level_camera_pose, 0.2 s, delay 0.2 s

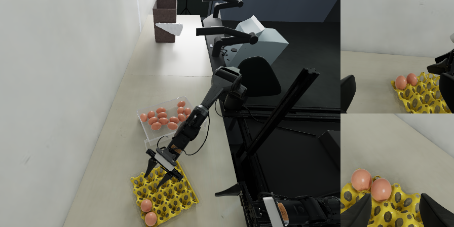R -62 600 209, -58 52 -63, -77 -10 63, 54. L 149 512 83, -99 12 -3, -4 -5 100, 98. Camera 736, 0 75 67, 100 0 0
R485650302442552437423490563054 L537628271401512497496495600098

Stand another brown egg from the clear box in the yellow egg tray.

R486651309442557442424486563054
